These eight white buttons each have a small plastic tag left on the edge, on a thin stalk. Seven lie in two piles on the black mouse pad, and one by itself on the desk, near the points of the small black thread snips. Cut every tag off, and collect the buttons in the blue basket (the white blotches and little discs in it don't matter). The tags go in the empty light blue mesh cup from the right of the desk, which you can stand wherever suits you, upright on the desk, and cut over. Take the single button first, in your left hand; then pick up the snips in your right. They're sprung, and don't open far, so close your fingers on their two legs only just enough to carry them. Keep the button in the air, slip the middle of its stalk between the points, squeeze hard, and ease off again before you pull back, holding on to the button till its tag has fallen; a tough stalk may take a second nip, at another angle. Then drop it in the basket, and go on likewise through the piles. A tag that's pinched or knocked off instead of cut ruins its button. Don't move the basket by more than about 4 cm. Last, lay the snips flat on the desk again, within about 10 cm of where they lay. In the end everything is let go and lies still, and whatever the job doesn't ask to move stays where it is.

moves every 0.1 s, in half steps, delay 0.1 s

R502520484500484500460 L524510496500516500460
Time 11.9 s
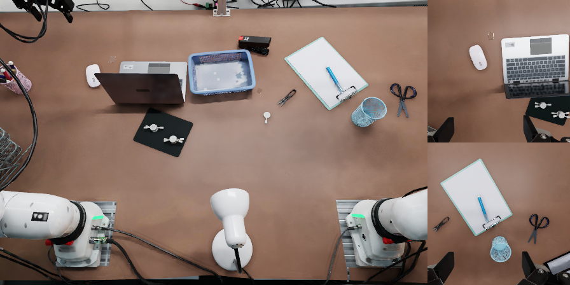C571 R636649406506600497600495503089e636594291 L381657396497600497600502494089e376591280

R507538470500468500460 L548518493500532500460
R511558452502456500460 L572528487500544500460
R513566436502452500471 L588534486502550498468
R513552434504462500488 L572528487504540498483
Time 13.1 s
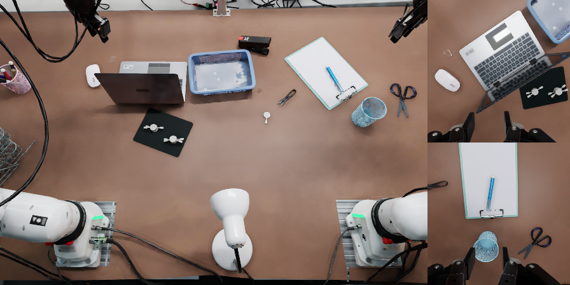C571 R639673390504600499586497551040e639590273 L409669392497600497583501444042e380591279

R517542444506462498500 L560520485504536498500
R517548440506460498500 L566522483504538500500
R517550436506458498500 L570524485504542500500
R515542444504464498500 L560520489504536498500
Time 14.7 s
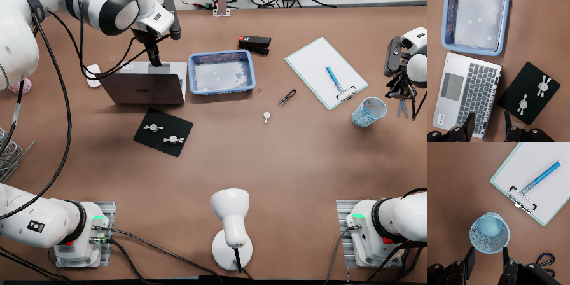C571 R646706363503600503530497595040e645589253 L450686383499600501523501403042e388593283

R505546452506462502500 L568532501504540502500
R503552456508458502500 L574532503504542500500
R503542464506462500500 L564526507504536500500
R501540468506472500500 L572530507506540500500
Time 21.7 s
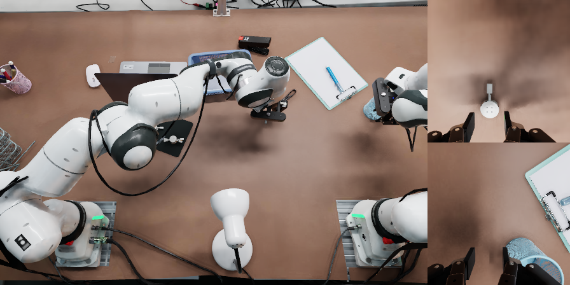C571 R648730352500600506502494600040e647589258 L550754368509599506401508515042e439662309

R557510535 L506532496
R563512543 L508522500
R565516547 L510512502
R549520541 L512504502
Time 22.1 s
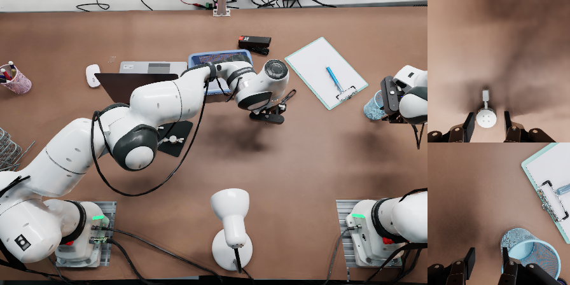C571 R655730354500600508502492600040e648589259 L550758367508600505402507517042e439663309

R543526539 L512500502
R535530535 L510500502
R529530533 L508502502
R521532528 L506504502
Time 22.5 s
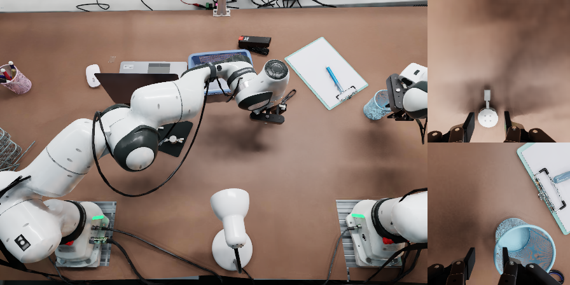C571 R660731356500600508502492600040e648589264 L550758367509599505402508517042e439664309

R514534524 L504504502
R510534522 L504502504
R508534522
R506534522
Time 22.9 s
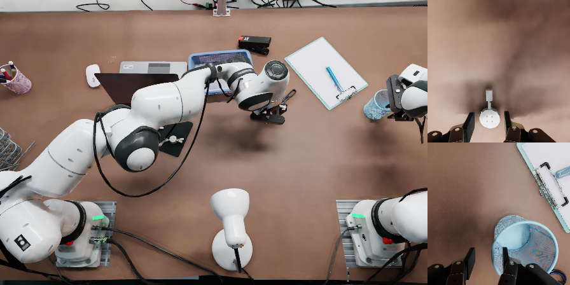C571 R662734357500600507502493600040e647589268 L551758367509599505402508517042e440665309

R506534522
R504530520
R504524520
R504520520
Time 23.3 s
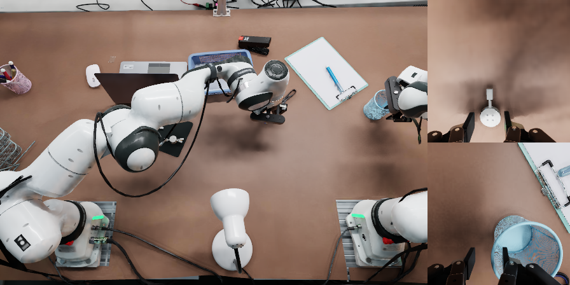C571 R662736357500600507502493600040e646590271 L551758368510599505402509517042e440665309

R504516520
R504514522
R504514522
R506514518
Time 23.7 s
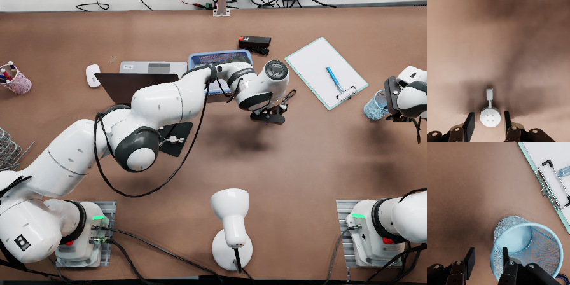C571 R662737358500600507502493600040e646590272 L551758368510599506402509517042e440665309

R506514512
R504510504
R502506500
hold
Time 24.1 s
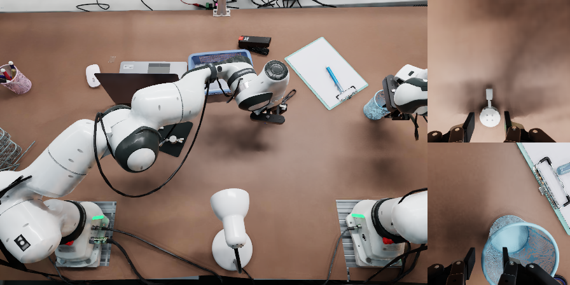C571 R663739360501600506501494600040e645591277 L551758368510599506402509517042e440665309

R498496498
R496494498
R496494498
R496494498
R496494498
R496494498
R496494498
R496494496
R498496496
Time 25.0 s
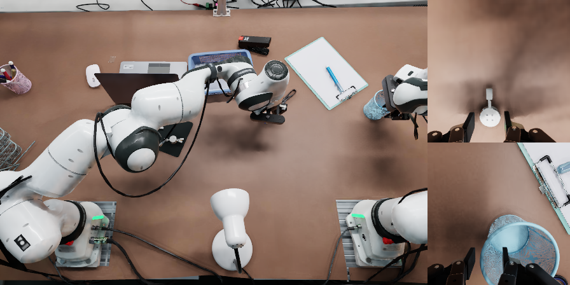C571 R663739360501600506501494600040e644591277 L551758368510599506402509517042e440665309

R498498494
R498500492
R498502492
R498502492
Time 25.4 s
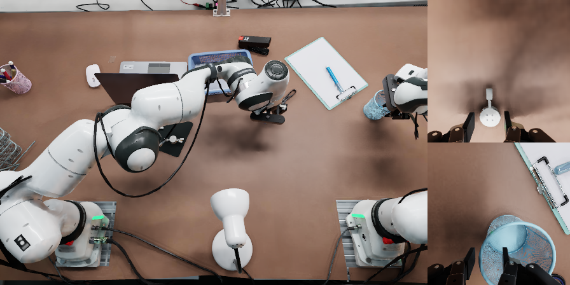C571 R663738361501600507501493600040e645591277 L551758368510599506402509517042e440665309

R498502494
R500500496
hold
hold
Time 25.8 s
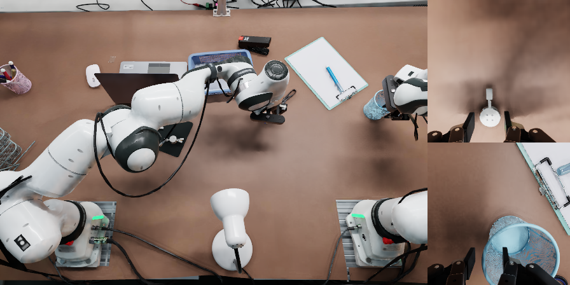C571 R662739360501600506501494600040e645590276 L551758368510599506402509517042e440665309

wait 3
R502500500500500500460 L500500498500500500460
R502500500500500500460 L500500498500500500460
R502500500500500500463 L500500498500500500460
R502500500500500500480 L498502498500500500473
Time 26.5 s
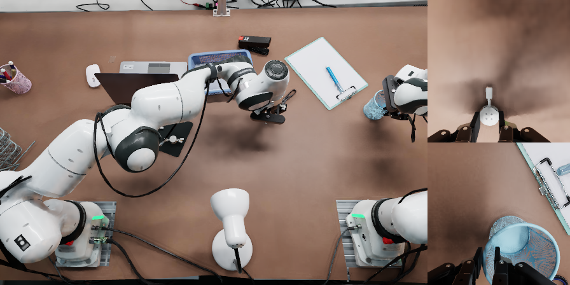C571 R662739360501600506501494600014e645590276 L551758368510599506402509517027e440665309

R500500500500500500493 L498504498500500500474
R500500500500500500493 L498502498500500500474
R500500500500500500493 L498502498500500500474
L498502498
L498502498
L496502498
L496502498
L494486498
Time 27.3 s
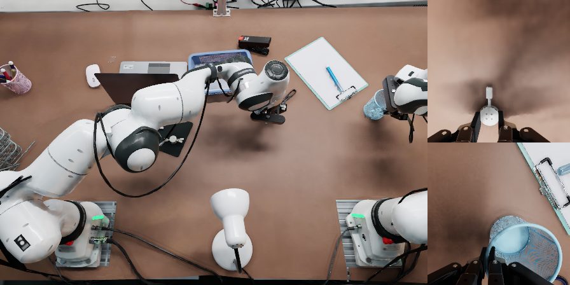C571 R662739360501600506501494600007e645590276 L551758368510599506402509518027e440665309

L494468498
L484454500498488502490
L476440504498476500490
L464440505498462500490
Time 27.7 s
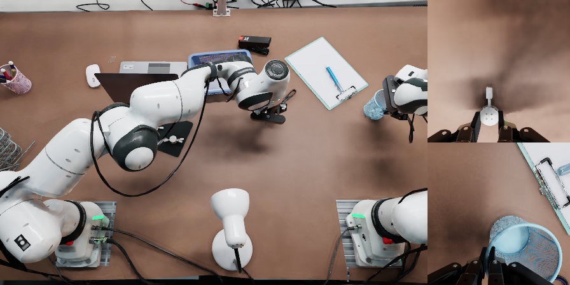C571 R662739360501600506501494600007e645590276 L551755368510599507402509516027e439661309

L454444505496452500490
R494480500 L446450503496446500490
R488462498 L444456501496446500490
R472448495 L444456499496444500490
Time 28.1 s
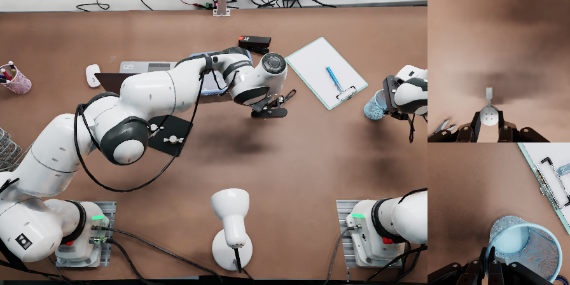C571 R662738359500600506501494600007e645590275 L545748369508599508401509492027e435651311

R460438495 L446456499496444500490
R438450489 L452456497496448498490
R422466483502504496493 L458458497496452498490
R426484479502504494493 L468464495498460498490
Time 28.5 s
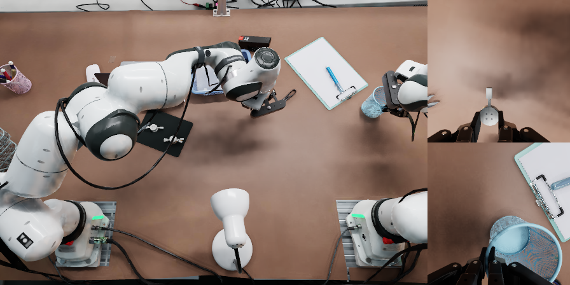C571 R655731359498600506500494600007e646589267 L537744371505599509407508464027e431641311

R422496477502504494493 L470464495498462498490
R418500476500502494493 L472464495498460498490
R424500483 L478466496498464498490
R416500482 L476464498498464498490
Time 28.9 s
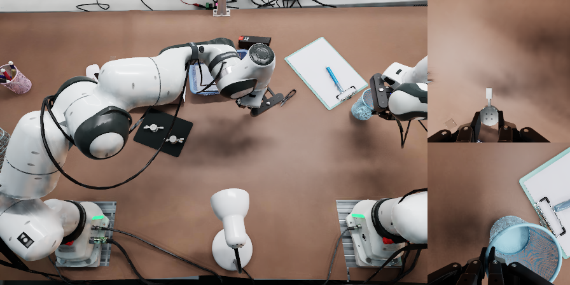C571 R644730355499600506500494600007e646589261 L531740371503600509416508446027e428635310

R412498482 L476462498498462498490
R418498482 L478464496496464498490
R412498482 L476464496496464498490
R408496480 L472462495496462500490
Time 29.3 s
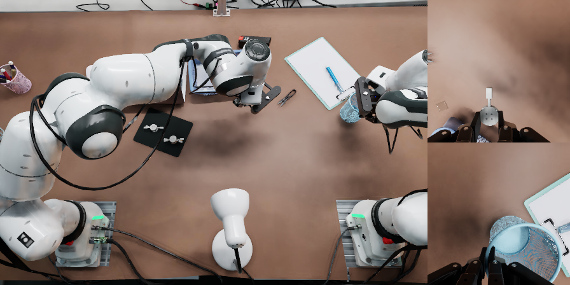C571 R632730352500600505500495600007e644589260 L526737372502600509428507431027e426631309

R414496482 L474464496498464500490
R410498480 L472464493496464500490
R406498478 L470464493496462500490
R410498480 L474466492496464502490
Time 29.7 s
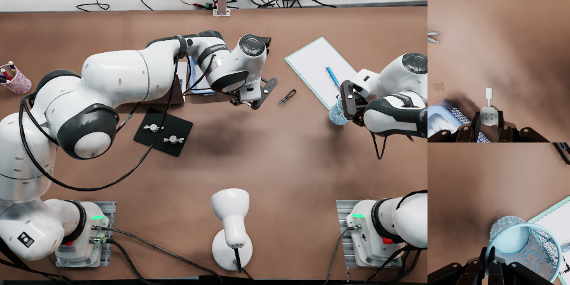C571 R620730350501600506499494600007e643589259 L521734373501600508443507418027e424627308

R404498478502506502493 L470464493496464502490
R400498478500506502493 L470464491496462502490
R408500480500506502493 L474466492496466502490
R404500480 L472466491496464502490
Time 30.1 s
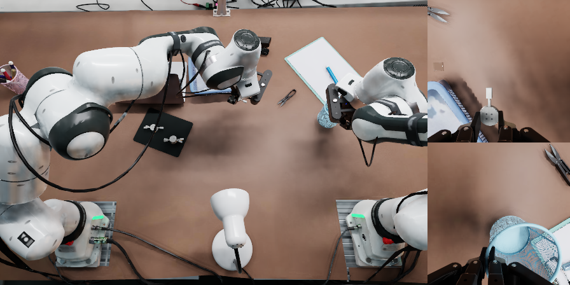C571 R608730346501600506499494600007e642589259 L516731373499600507460506409027e422623307

R398500482 L470466491496462502490
R404502486 L472468491496464502490
R398502488 L470468491494464502490
R392504490 L470468489494462502490
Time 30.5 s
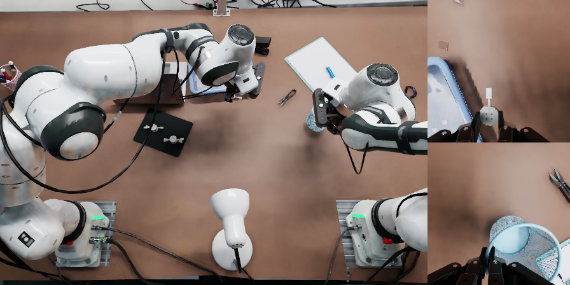C571 R596729342500600507499493600007e640589259 L510729374497600506478505402027e420620306

R398508492498506498493 L474470492496466502490
R392512490496506498493 L474470492496464502490
R388514488496506498493 L472470489496464502490
R394514490496506498493 L474472490496466500490
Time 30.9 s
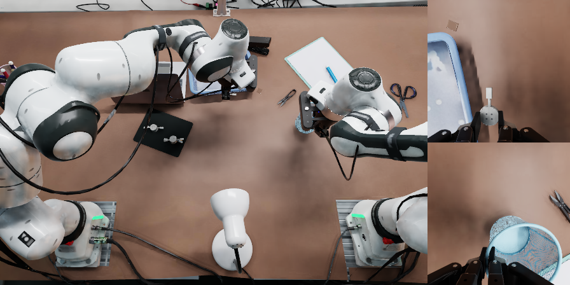C571 R584728340500600508499492600007e638589260 L504727375495600504498504400027e418617305

R390514488496506500493 L472472489494466500490
R386516486496506500493 L470472491494462502490
R394516486496506500493 L474472492494466502490
R390516484494506498493 L474474492496466502490
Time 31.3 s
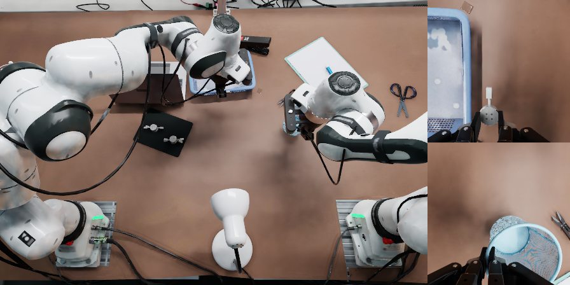C571 R572728338500600509499491600007e633589264 L498725375494600501517502402027e415615304

R386516482494504498493 L476474490496464502490
R390516484496504500493 L478474488496466502490
R386516482496506500493 L476474490494466502490
R384518480496506498493 L474474490494464502490
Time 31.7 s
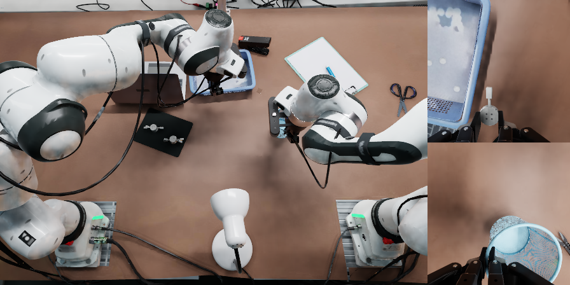C571 R560727335500600508499492600007e629590268 L492724376493600499536501407027e413613303

R392518482496506498493 L478474492494466502490
R388518482 L490476490496478500490
R386518484 L504480488498490500490
R396520486 L512482486
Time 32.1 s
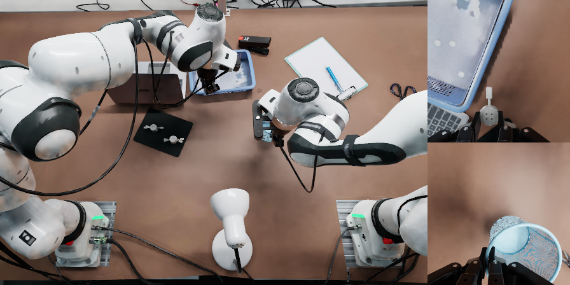C571 R547727331499600507500493600007e623591271 L487723376493600496550500414027e411611303

R392520486 L516482486
R388520486 L518484486
R396522486 L520482488
R390522486 L518484488
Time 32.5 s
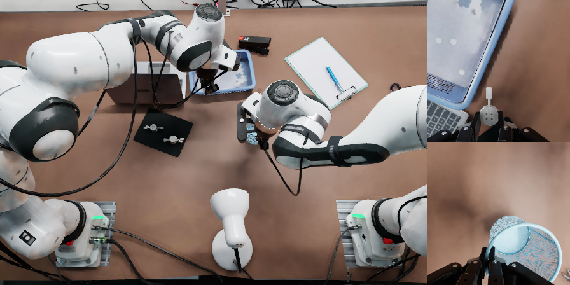C571 R534727329499600506500494600007e618593275 L487722376493600496551500414027e411610302

R388524484 L514488490
R394524486 L510492496
R390526484 L506498502
R392526486 L504500504
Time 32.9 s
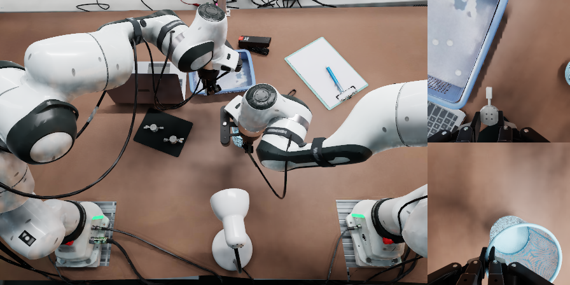C571 R522727326499600505500495600007e612595279 L489720374493600496551500414027e411610301

R402528488 L504504506
R414538490 L502504504
R428546493 L502506504
R442548495502504496493 L502506504
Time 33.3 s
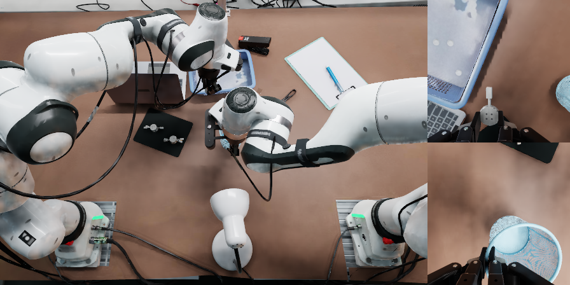C571 R511727323499600505500495600007e606599283 L489720374493600496551500414027e411610301

R452550495504504496493 L502506504
R458548497504504496493 L502506504
R462544497504504496493 L502506504
R462544497 L502504504
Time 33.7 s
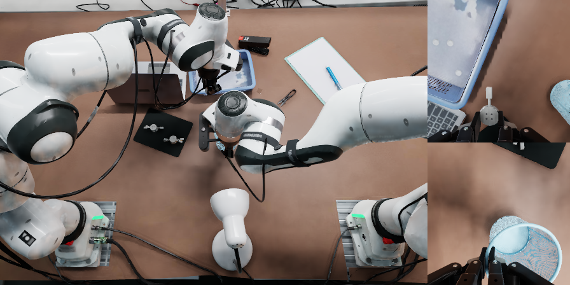C571 R507731323500600505500495600007e602601285 L489720374493600496551500414027e411610302

R466540499 L502502502
R468538499
R472538499504502498493
R472538501506502498493
